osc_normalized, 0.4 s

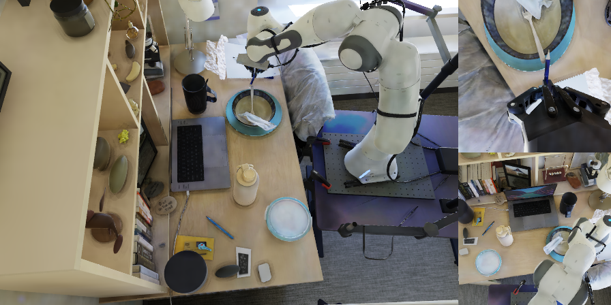R 480 -386 101, -2 3 -100, 96 -29 -3, 10. Camera 550 603 1231, 2 -45 -89, -100 -6 1

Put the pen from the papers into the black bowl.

[-0.053, 0.253, 0.041, -0.002, -0.004, 0.295, 1.00]
